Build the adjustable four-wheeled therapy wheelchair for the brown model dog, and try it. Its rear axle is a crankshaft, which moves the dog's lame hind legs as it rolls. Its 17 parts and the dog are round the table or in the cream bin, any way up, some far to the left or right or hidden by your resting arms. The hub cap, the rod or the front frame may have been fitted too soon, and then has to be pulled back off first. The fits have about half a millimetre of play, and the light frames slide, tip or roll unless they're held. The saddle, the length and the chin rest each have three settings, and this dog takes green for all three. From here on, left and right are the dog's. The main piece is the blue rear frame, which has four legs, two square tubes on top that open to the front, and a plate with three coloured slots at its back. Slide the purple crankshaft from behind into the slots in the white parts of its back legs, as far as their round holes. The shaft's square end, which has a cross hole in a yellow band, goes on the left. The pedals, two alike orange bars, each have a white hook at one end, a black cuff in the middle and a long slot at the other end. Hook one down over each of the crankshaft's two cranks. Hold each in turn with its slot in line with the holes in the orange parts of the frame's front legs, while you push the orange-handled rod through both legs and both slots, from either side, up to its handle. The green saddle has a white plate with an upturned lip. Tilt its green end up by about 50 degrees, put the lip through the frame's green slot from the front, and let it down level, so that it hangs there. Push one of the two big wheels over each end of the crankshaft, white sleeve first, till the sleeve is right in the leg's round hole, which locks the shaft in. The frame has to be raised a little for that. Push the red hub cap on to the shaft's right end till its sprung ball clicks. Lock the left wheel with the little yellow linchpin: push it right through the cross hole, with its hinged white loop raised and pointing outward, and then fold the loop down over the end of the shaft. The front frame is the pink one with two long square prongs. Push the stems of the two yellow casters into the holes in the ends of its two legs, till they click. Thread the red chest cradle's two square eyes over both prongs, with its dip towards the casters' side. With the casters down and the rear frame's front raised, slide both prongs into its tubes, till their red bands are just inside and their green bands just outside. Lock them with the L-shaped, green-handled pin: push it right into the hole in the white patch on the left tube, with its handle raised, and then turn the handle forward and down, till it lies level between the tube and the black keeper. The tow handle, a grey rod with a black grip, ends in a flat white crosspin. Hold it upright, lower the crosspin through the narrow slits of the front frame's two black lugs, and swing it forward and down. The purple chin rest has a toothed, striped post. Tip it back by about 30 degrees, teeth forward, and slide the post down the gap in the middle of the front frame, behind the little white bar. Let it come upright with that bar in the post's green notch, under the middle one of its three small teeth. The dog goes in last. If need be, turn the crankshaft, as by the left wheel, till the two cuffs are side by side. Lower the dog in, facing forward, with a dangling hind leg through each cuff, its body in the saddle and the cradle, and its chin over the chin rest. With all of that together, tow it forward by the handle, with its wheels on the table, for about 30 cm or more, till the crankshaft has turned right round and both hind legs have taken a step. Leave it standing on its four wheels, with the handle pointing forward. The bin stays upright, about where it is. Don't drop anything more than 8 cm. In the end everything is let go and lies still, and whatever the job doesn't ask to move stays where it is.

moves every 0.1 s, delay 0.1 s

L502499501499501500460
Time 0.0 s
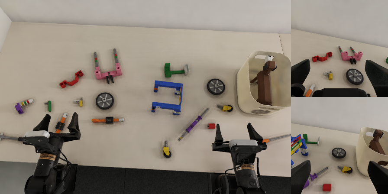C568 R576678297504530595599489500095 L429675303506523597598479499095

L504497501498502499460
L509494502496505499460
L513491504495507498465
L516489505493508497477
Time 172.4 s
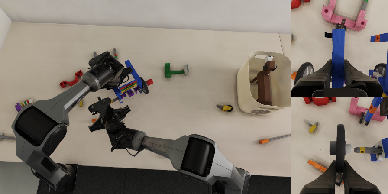C568 R461706317468577555587501549010 L469689340489597522586498551018

R501501499
R501501499
hold
hold
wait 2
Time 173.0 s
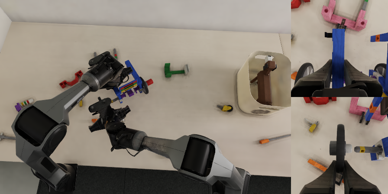C568 R462706317468577555587501549010 L469689340489597522586498551018

R501501500
R502501501
R503501502
R504500503
R503500503
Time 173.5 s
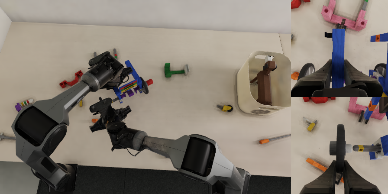C568 R463707317469578554587501549010 L469689340489597522586498551018

R503499503
R504499504
R506500505
R507500505
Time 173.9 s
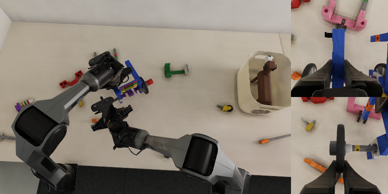C568 R464707318468578554587501549010 L469689340489597522586498551018

R508500505
R507500505
R507500505
R507500505
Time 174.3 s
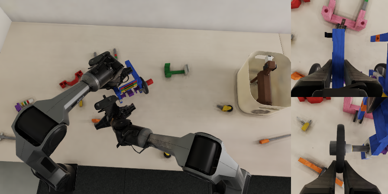C568 R467707319469578554587501549010 L469689340489597522586498551018

R506500505
R506500505
R506500505
R506500504
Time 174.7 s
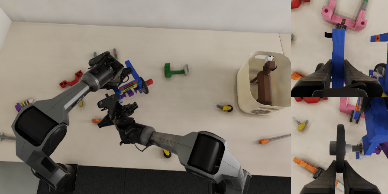C568 R469707321469578554587501549010 L469689340489597522586498551018

R506500504
R507500505
R504500504
R504500503
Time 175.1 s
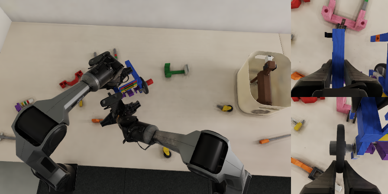C568 R472707322469578554587501549010 L469689340489597522586498551018

R503500503
R504500503
R504500503
R505500503
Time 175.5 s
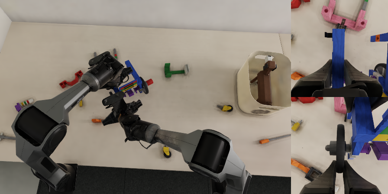C568 R473706323468578554587501550010 L469689340489597522586498551018

R505500504
R505501504
R505501504
R503501502
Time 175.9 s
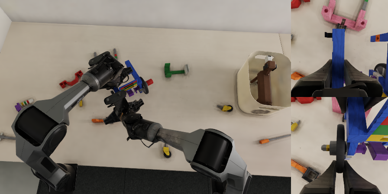C568 R474706323468578554587501550010 L469689340489597522586498551018

hold
hold
hold
hold
hold
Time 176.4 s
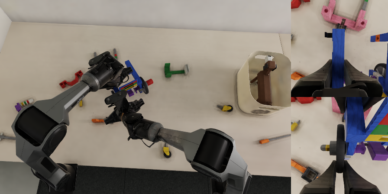C568 R474706323468578554587501550010 L469689340489597522586498551018

R501500501500500500514
R501500501500500500514
R501501501500500500511
hold
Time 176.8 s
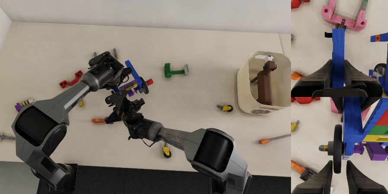C568 R475706324468578554587501549022 L469689340489597522586498551018

R498500498
R498500498
R498500498
R498500498
R498500499
hold
R500498498
R501497497
R503492494
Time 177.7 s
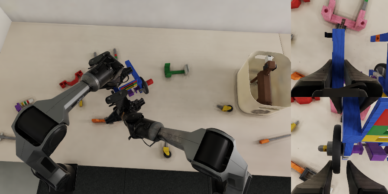C568 R475706324468577555587501549022 L469689340489597522586498551018

R506489491
R508487488
R510486487
R516489487
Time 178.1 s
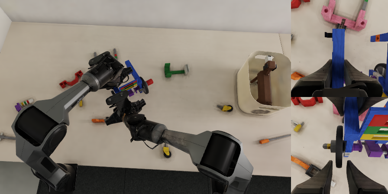C568 R476701321465577554586504551022 L469689340489597522586498551018

R523493487
R530495488
R533496488
R534494495
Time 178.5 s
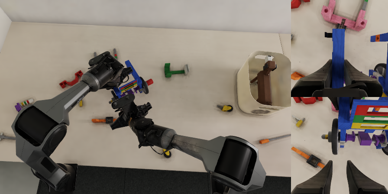C568 R484699316466577554586503550022 L469689340489597522586498551018

R534492502
R533491509500500498500
R533490512
R532491513
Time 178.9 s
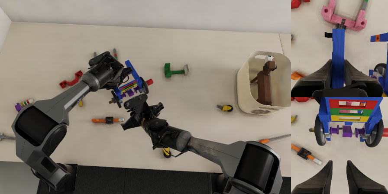C568 R494695317468578554587502550022 L469689340489597522586498551018

R532492513
R533492513500501499500
R533491513500502499500
R534491512500503499500
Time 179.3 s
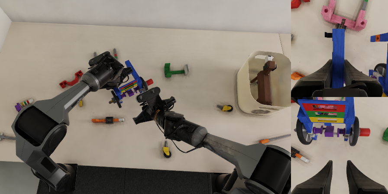C568 R505692321469578554587501549022 L469689340489597522586498551018

R535491512500504499500
R540489512500505499500
R546488512500506498500
R556487510499508498500
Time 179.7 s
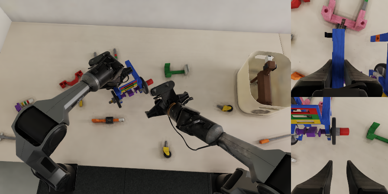C568 R518688325472578556590500544022 L469689340489597522586498551018

R565486508498510497500
R572487501497512497500
R574489494496513497500
R573490485495513498500
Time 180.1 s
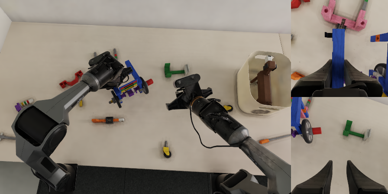C568 R540682327481578559595499532022 L469689340489597522586498551018

R570490478495513499500
R559491473496510501500
R549492471497508502500
R533494475498505502500
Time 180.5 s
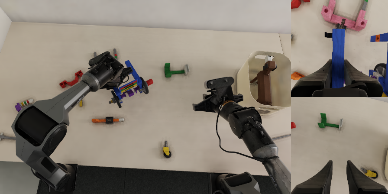C568 R561677319489579560598500519022 L469689340489597522586498551018

R521496479498503502500
R510499487
R505502493
R501503497
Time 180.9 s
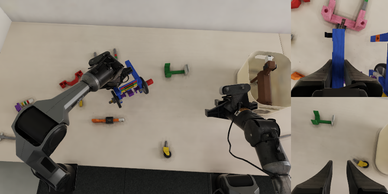C568 R566675315489579560599502516022 L469689340489597522586498551018

R500503498
R500503498
R500503498
R500502498
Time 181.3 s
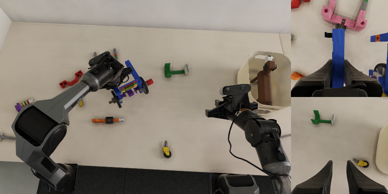C568 R566675315489579560599502516022 L469689340489597522586498551018

R500502499
hold
hold
hold
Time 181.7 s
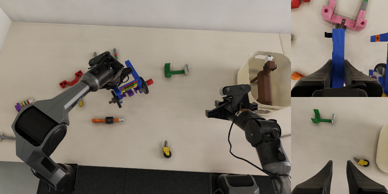C568 R566676314489580559599502516022 L469689340489597522586498551018

L505501498500498500490
L511502496500496499490
L523505491499490498490
L535507487498486497490
L538508486498485497490
L537509485498485497490
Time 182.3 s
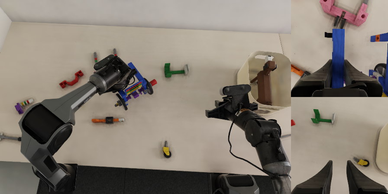C568 R566676314489580559599502516022 L477692337487597518579499561018

L526511489499489497490
L516513494500493498490
L510511498500497498490
L506509500
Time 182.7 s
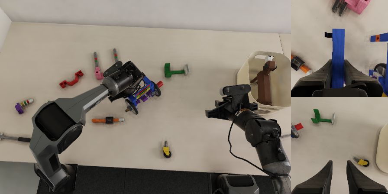C568 R566676314489580559599502516022 L482696333486598515573500568018

L505506501
L504504500
L504502500
L504501499
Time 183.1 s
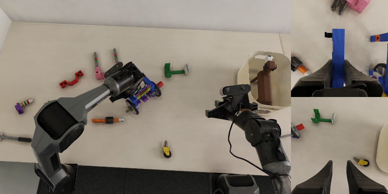C568 R566676314489580559599502516022 L483697334486598515574500568018

L504501499
L504501499
L503501500
L502501500
hold
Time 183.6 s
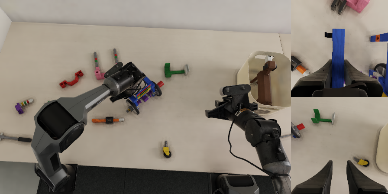C568 R566676314489580559599502516022 L483697334487598516573499568018

L501503499
L501504499
L501505500
L500504500
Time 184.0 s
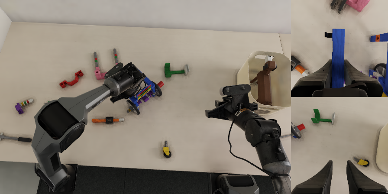C568 R566676314489580559599502516022 L483698334487598516573499569018

L500504500
L500504500
L499505500
L500500500
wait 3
L500501500500500500514
L500501500500500500509
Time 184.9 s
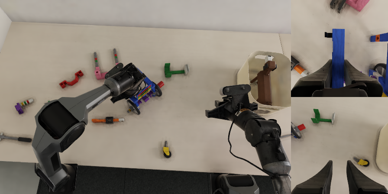C568 R566676314489580559599502516022 L484698334488598516573498569018

L500500500500500500507
hold
hold
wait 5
R493497506499498500514 L500498500
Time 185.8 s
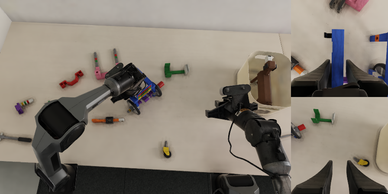C568 R566676314489580559599502516022 L484698334488598516573498569027

R487494511497496501514 L500495499
R471488523495491500507 L501489498
R458484532493488500500 L502483497
R446486536491486500500 L498475498500502499500
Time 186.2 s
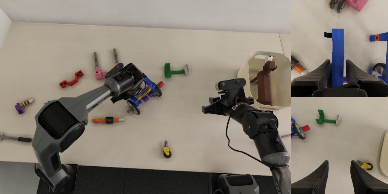C568 R559674320484583553597504524035 L484697333488598516573498569027

R442490536491485498500 L493471498500505498500
R438495531491486497500 L478468500502513495500
R436499527491486497500 L465467502503519493500
R434504521492487496500 L453469501506524493500
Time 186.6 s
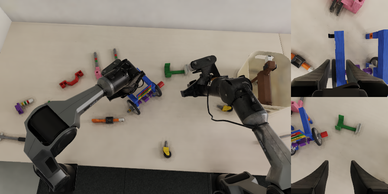C568 R539673332477589539592506539035 L479687333494598517579494561027

R434507517492487496500 L449470501509526493500
R433511511493488495500 L448473496512528496500
R433513507493489495500 L449474494515528497500
R434517501494489494500 L451477490518527500500
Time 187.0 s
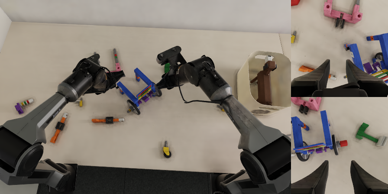C568 R517678337477594527585506552035 L461678331507596528592483535027

R435519497495489494500 L452479487520526503500
R437521491495490494500 L454483485522524507500
R439522487496491494500 L455485483523523509500
R450521486497492494500 L461489484521520511500
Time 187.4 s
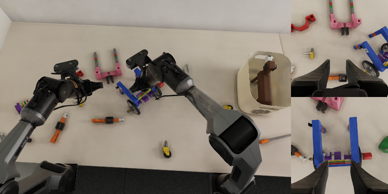C568 R496687335480597517578505562035 L444673326513588545598483505027

R459519487498494495500 L467491485520517512500
R475515493498497496500 L476493489515512511500
R487511499499499497500 L482495492512508509500
R496504502 L490496497507504505500
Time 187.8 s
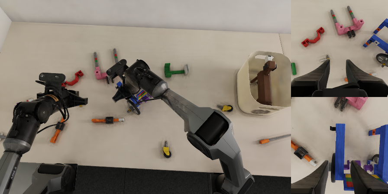C568 R486695332484598512575504566035 L434672321512581558599495486027

R499498502 L495498499504501502500
R499495501 L498498501
R499493501 L498498501
R499493501 L498498501
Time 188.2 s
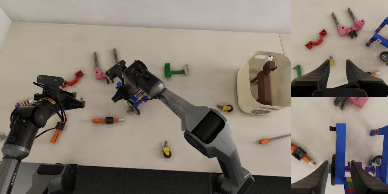C568 R486696332485598511575504566035 L433672321512580559599497484027

R499493501 L499498501
R499495501
R499496500
R499497500
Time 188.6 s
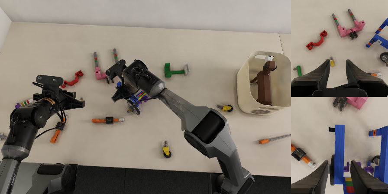C568 R486695333485598513575503566035 L433671321512579561599497485027

R499497499
R499498499
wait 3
R499503502
R497508503
R495513504
R494518506
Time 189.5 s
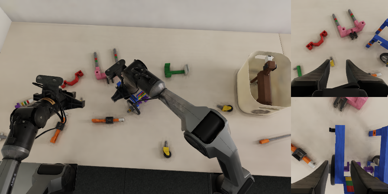C568 R486695332486598513575503566035 L433671321512579561599497485027

R494522506
R493523506
R495520505
R496518504
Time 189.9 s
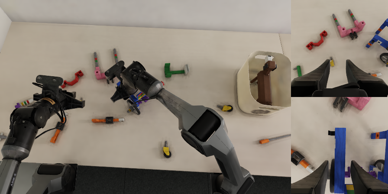C568 R484700334485598513575503566035 L433671321512579561599497485027

R498514502
R499511501
R499509501
R499509501
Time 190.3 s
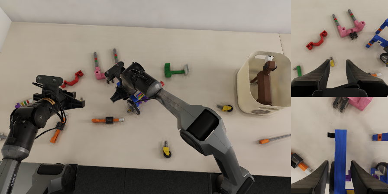C568 R484701334485598513575503566035 L433671321512579561599497485027

R499509501
R500508501
R500505500
R500502500
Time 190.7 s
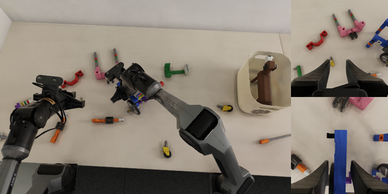C568 R484703334485598513575503566035 L433671321512579561599497485027

hold
hold
R500500500500500500464
R500500500500500500464
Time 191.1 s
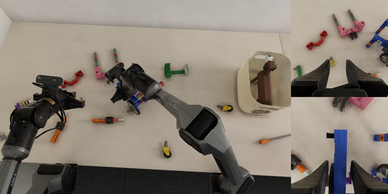C568 R483703334485598513575503566021 L433671321512579561599497485027

R500500500500500500479
R500500500500500500483
R500500500500500500483
R500500500500500500483
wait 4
R500498500
R500495500
R501487500500498500490
R503479500500497500490
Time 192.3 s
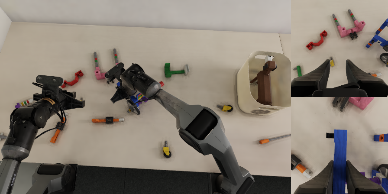C568 R484703334485598513575503566018 L433671321511579561599497485027

R512475501501485499490
R519472502503474498490
R527471504505465499490
R530472503505462499490
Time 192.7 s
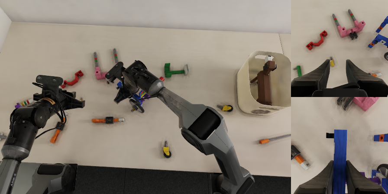C568 R488699335485598510559500581018 L433671321511579561599497485027

R532479499504460498490
R532484496503460498490
R533489491502459498490
R533491489501459498490
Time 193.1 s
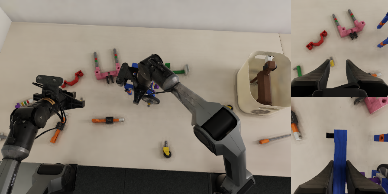C568 R499696336484599505518498598018 L433671321511579561599497485027

R533495486501459499490
R532498483500459500490
R532502480499460502490
R530504479498461503490
